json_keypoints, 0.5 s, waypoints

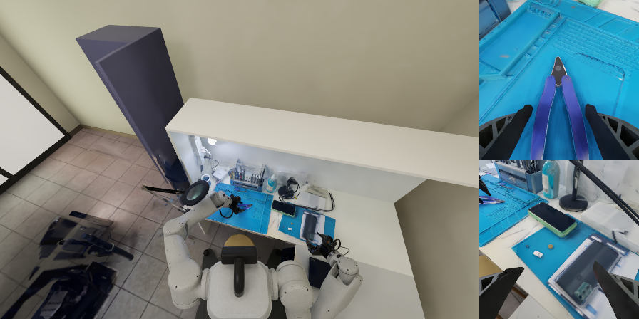R 254 -412 150, 76 27 -58, 35 -94 2, 82. L 504 -6 23, 18 -59 -79, -96 -27 -1, 63. Camera -72 -26 1251, 64 3 -77, 0 -100 -3
{"right": {"points": [162.3, -444.3, 220.5, 236.5, -363.9, 149.5, 271.7, -459.8, 151.2]}, "left": {"points": [483.4, 64.6, 117.1, 464.7, -17.5, 22.1, 544.3, 5.0, 22.9]}}

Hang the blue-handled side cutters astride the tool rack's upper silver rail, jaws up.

{"left": {"points": [483.1, 64.1, 109.6, 463.2, -18.2, 14.6, 544.3, 4.8, 15.2]}}
